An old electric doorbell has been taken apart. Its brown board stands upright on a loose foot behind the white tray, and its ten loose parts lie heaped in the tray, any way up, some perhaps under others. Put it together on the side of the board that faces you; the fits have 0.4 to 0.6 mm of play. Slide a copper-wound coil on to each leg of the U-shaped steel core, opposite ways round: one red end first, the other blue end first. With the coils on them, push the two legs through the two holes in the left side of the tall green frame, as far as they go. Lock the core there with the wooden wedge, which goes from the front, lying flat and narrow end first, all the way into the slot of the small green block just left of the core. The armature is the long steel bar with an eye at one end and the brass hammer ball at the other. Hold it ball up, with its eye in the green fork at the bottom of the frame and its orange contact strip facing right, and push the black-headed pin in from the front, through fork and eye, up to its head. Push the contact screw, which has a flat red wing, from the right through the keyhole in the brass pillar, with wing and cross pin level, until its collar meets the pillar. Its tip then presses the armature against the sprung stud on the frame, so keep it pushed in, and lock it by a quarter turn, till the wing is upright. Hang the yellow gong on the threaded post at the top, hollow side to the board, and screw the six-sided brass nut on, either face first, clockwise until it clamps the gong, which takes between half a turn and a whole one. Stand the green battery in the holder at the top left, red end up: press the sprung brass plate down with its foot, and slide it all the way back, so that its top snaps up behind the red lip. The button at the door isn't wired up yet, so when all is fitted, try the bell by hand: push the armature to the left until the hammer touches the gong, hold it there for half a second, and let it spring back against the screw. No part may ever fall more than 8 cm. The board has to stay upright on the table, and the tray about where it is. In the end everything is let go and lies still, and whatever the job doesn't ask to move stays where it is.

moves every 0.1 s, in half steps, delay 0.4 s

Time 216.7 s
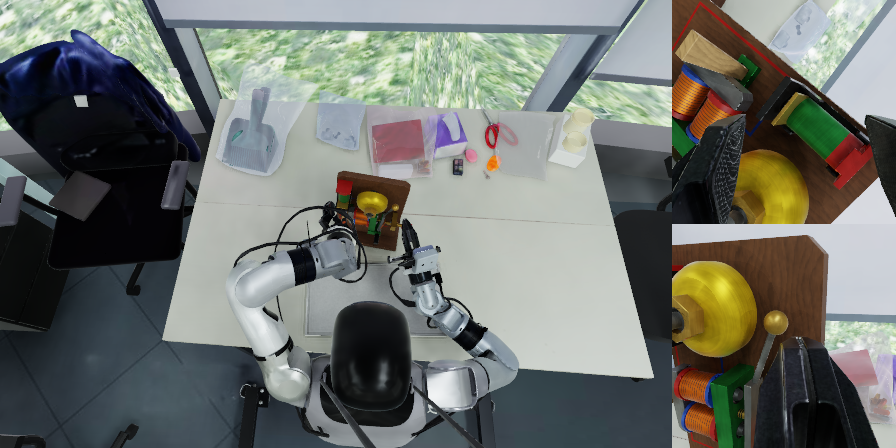C565 R538698349475477594597498525000e587715276 L499697351492556582445429543059e468653295

L511510492494504499500
L511510492494504499500
L509506493e497508506
L507506495e497508505
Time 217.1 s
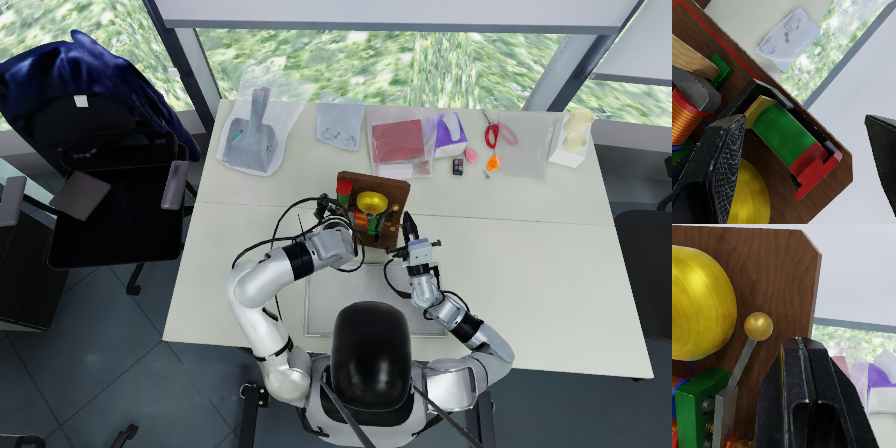C565 R539698352479478595598490519000e585715279 L497695354490557582440431541059e468653294

L505502495
L504498499
hold
hold
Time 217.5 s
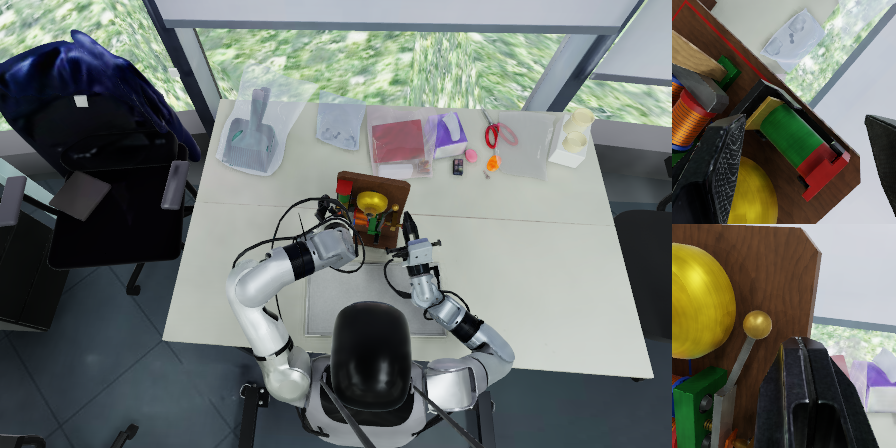C565 R539699352479478595598490519000e585715279 L498696353491559581441432543059e468653295

hold
hold
R494496515
R489492526
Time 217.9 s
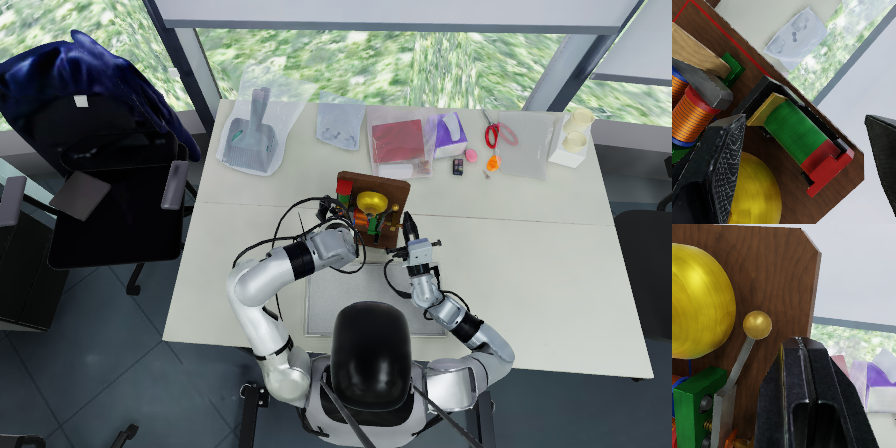C565 R539699352479478595598490519000e585715279 L498696353491559580441432543059e468653295

R490496528
R489504522
R486504516
R488504512
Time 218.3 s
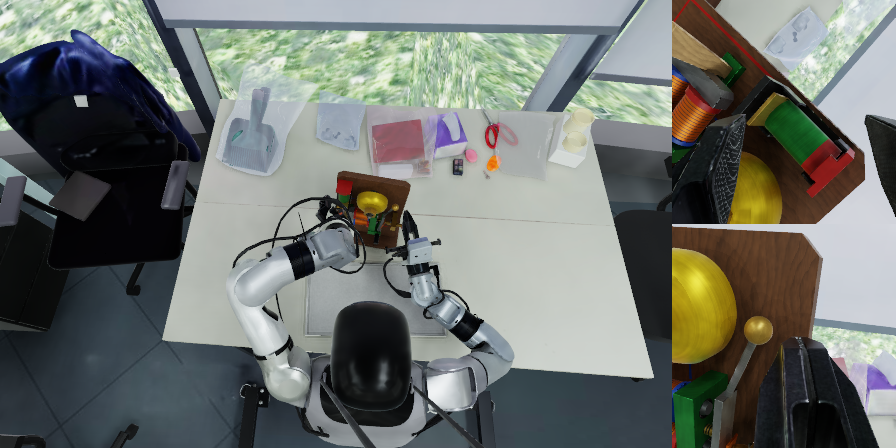C565 R538697353479477595598490519000e585715280 L499696353491559580441432543059e468653295

R489504508
R486504504
R486502504
R486502504
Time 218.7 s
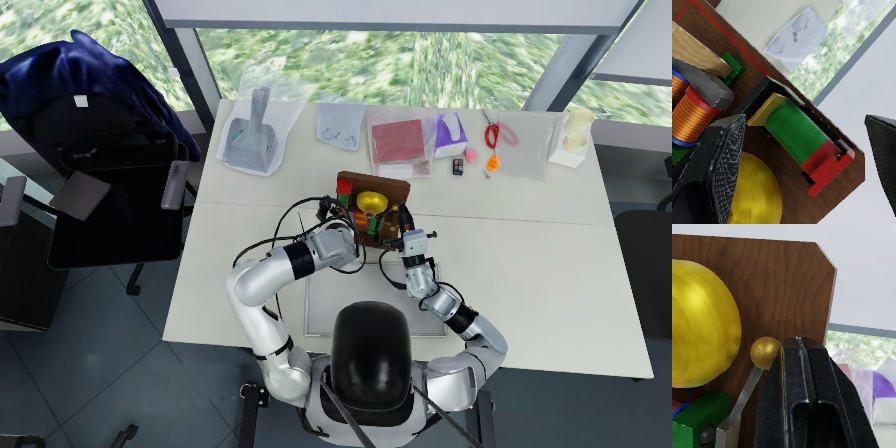C565 R536696357479477595598490519000e582715284 L499696353491559580441432543059e468653295

R484500504
R486500504
R490500501
R490502499
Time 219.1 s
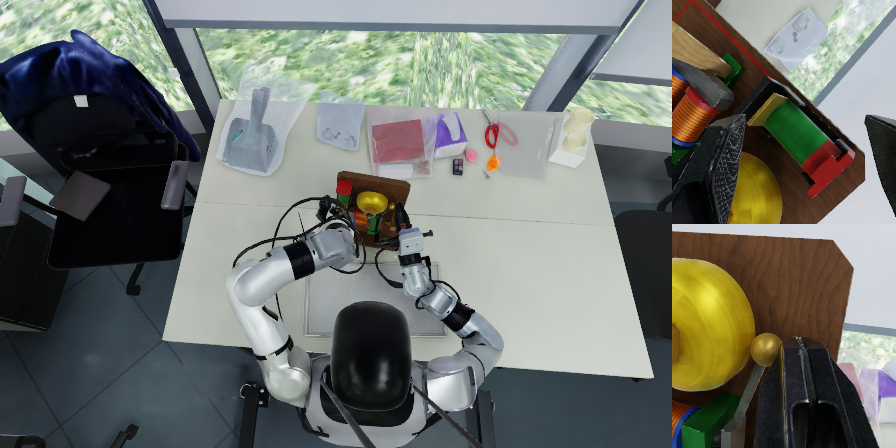C565 R534697357479478595598490519000e581715285 L499696353491559580441432543059e468653295

R488502500
R488502500
R490502499
R490502499
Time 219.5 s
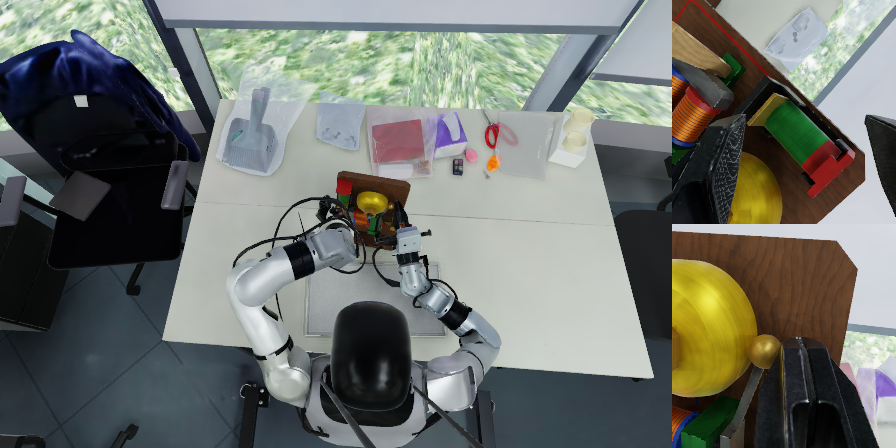C565 R534697358481478596598490517000e580716286 L499696353491559580441432543059e468653295

R490500499
R492500499
R492502497
R494502497
R494502497
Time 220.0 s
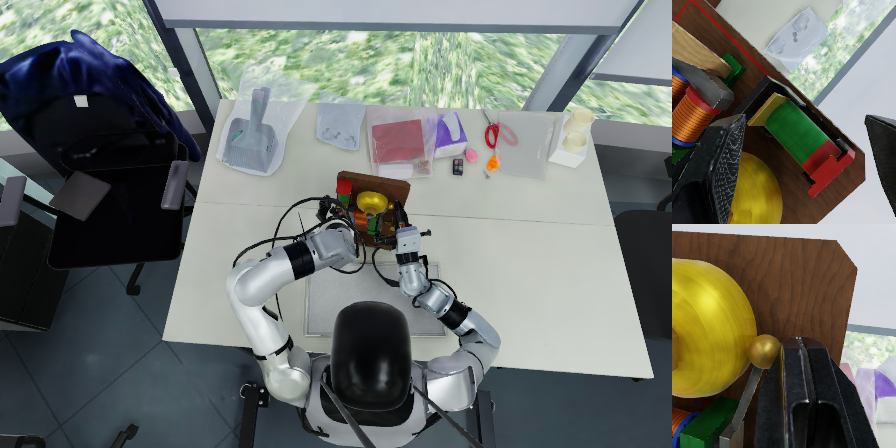C565 R534697358482478596598490517000e579716286 L499696353491559580441432543059e468653295

R494502497
R494502499
R494502499
R494502499
R496502499
R494502497
R494502497
R495502497
R519504493
R543506488
R549512463
R555504444505504505500
R536494453505504505500
R520502457501506510500
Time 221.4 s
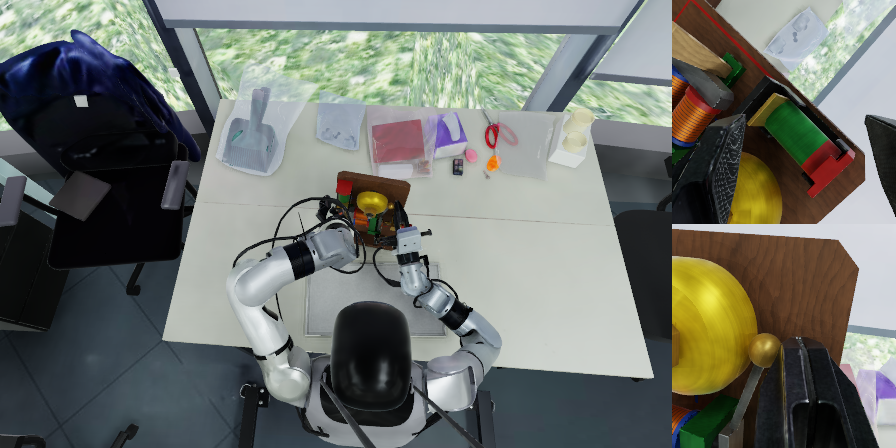C565 R534698358478479595597488520000e581715285 L499696353491559580441432543059e468653295

R514520454494506515500
R511550450487506520540
R508560454483504525540
R508548469487506520540
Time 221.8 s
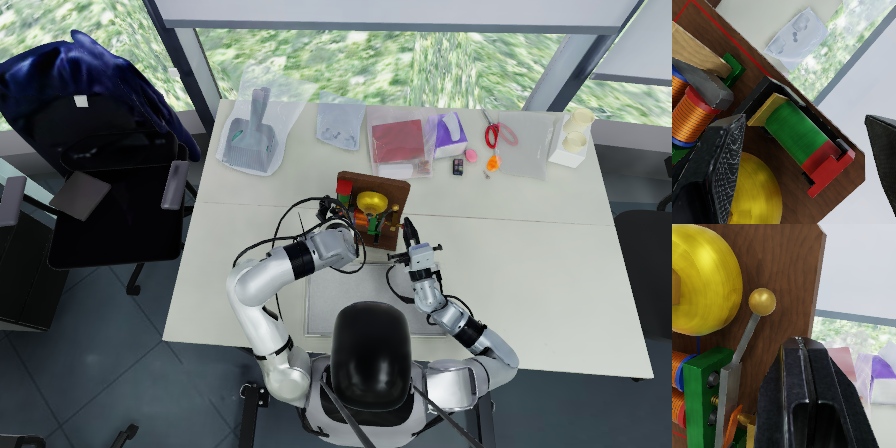C565 R539701349476480595597490523000e587715275 L499696353491559580441432543059e468653295

R509548489486506518529
R511552505484506516516
R511556509482506517506
R513550508484506514500e483518482
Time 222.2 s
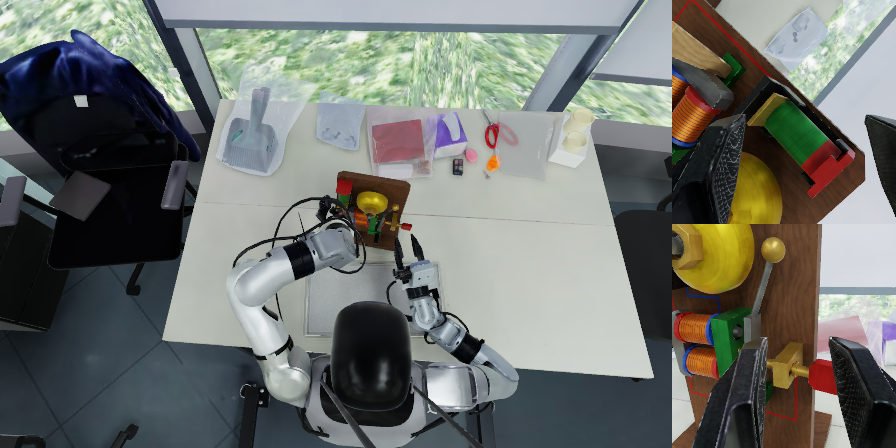C565 R539709341478486596597503523037e586718268 L499696353491559580441432543059e468653295

R513536504489506510500e488514484
R518528510491506505500
R518522512493506505500
R516520514493506505500
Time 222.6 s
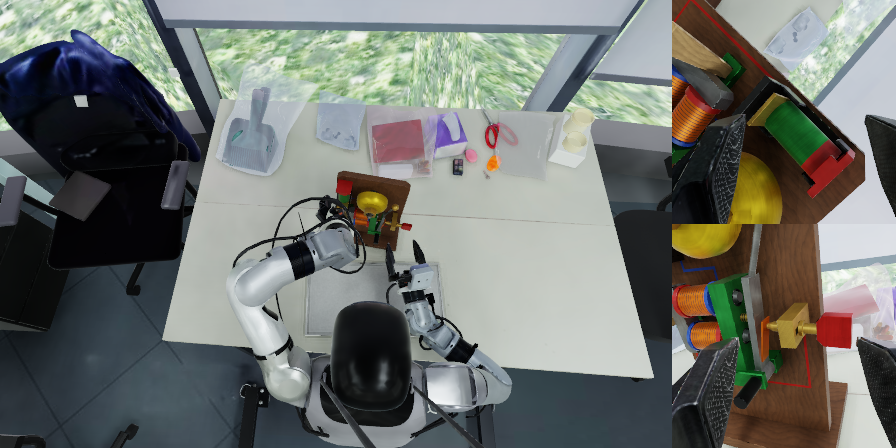C565 R538717341479491597596515523059e584721266 L499696353491559580441432543059e468653295

R514518514495508505500
R514518512495508505500
R516518512495508505500
R516516510494506503500
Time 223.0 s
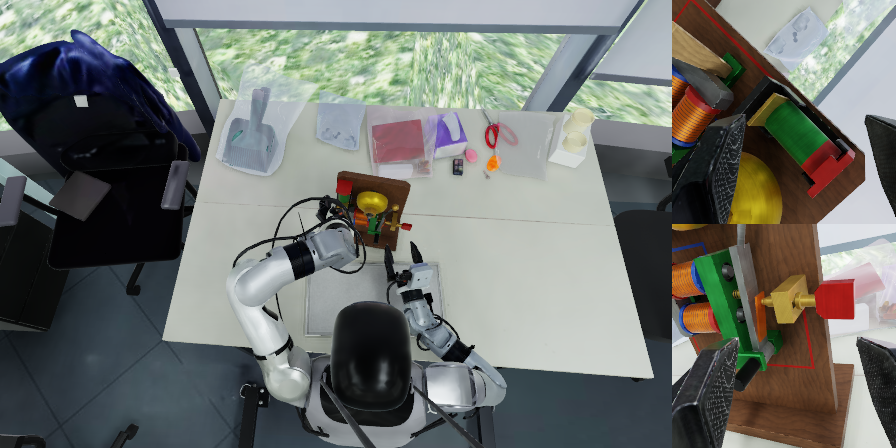C565 R538721343478495597595520522059e582723265 L499696353491559580441432543059e468653295

R515512508496506503500
R515506504496506503500
R516504502498508500500
R516502500498508500500
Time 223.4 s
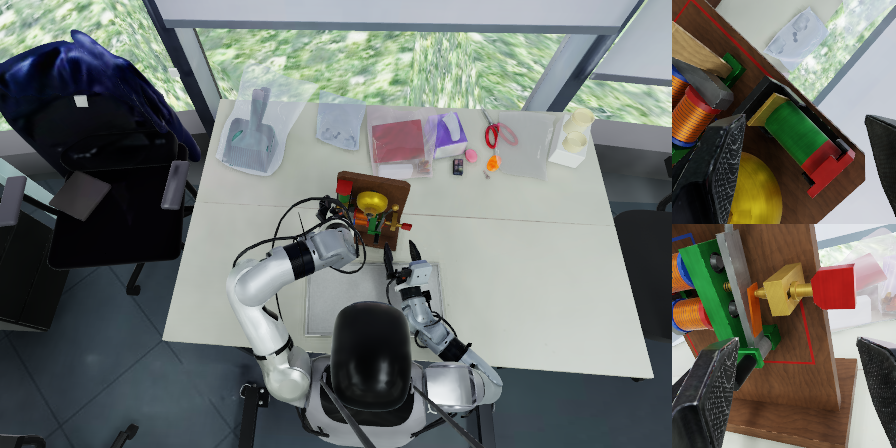C565 R538724345479496598595523522059e580724266 L499696353491559580441432543059e468653295

R516502500498508500500
R514502500498506500500
R510504501
R508504499
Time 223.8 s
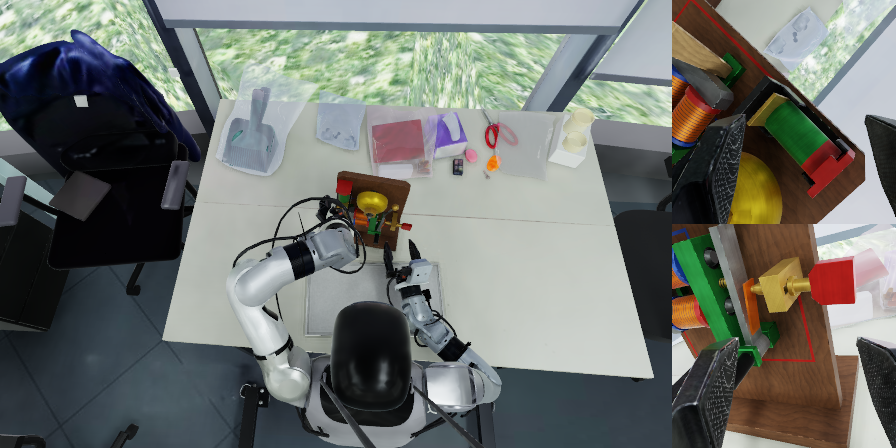C565 R538725345479497598595524521059e580724266 L499696353491559580441432543059e468653295

R506502499
hold
hold
hold
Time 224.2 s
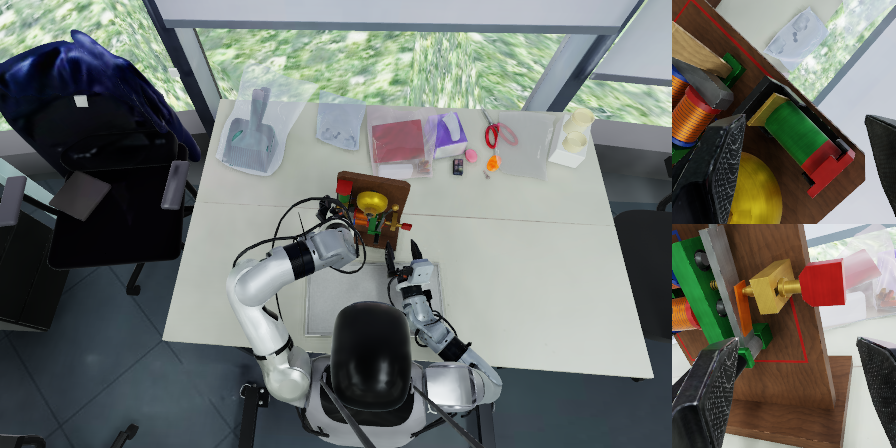C565 R539725345481497598595524519059e580724266 L499696353491559580441432543059e468653295

hold
hold
hold
hold
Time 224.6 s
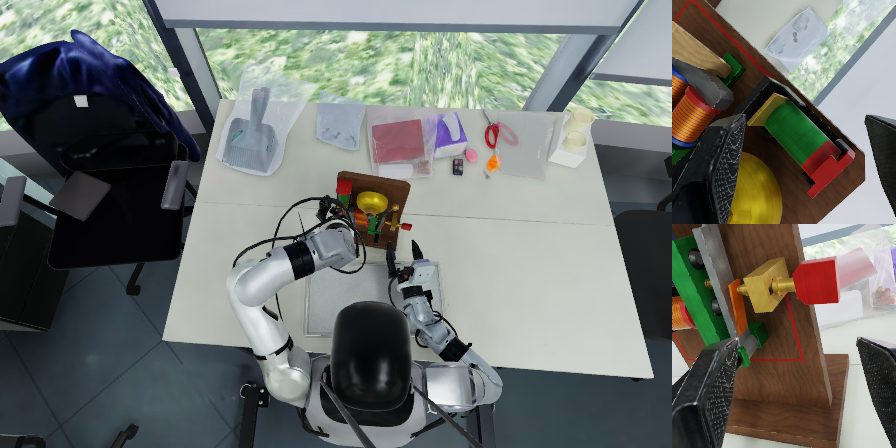C565 R540725345481498598595524519059e580724266 L499696353491559580441432543059e468653295

hold
hold
hold
hold
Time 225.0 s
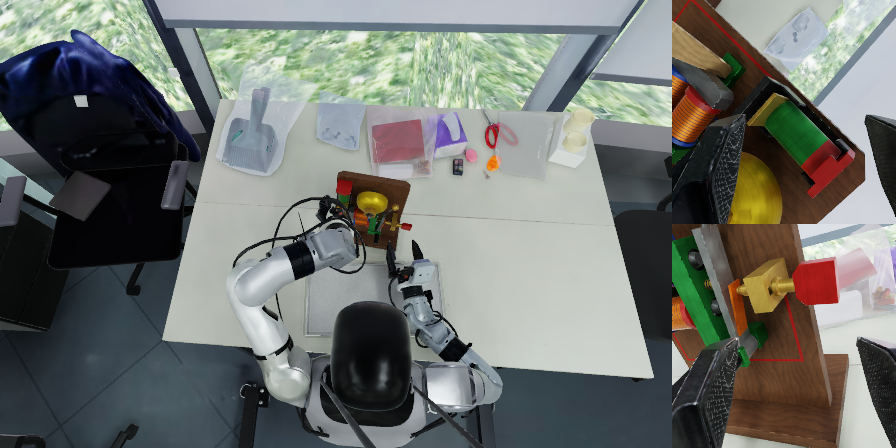C565 R540725345481498598595524519059e580724266 L499696353491559580441432543059e468653295

hold
hold
hold
hold
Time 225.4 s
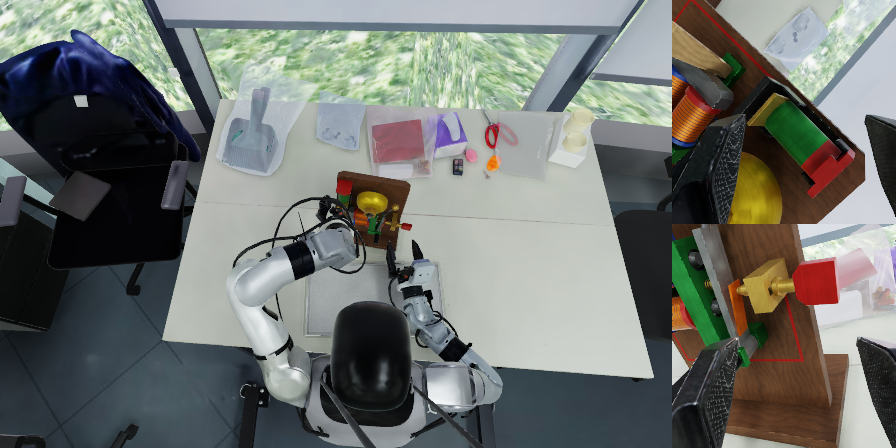C565 R540725345481498598595524519059e580724266 L499696353491559580441432543059e468653295

done
